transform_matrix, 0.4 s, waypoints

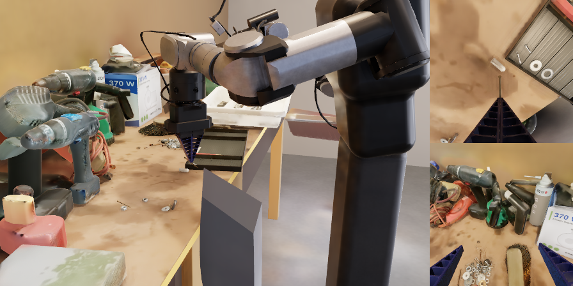R 438 -317 229, 92 26 -28, 28 -96 1, 103. L 405 35 49, 0 -2 -100, -85 -53 1, 3. Camera 289 1148 459, 5 -95 -31, -100 -5 0
right matrix: 0.267 0.276 0.923 0.438 0.083 -0.961 0.263 -0.317 0.960 0.006 -0.279 0.229; gripper: 0.103
left matrix: 0.531 -0.848 -0.002 0.405 -0.848 -0.530 -0.017 0.035 0.013 0.011 -1.000 0.049; gripper: 0.003

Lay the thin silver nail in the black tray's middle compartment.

left matrix: 0.842 -0.539 -0.027 0.366 -0.534 -0.825 -0.186 -0.096 0.078 0.171 -0.982 0.061; gripper: 0.000
